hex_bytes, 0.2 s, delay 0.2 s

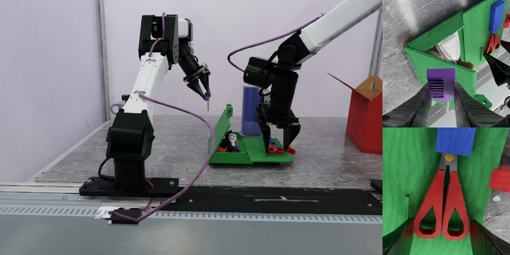R 227 253 735, -2 94 33, 100 1 2, 46. L 51 150 956, 56 82 -13, 80 -58 -17, 17. Camera 300, 0 26 96, 100 0 0

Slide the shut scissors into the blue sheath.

7FC7FF8058057CF7F2836800800800800800800FFF
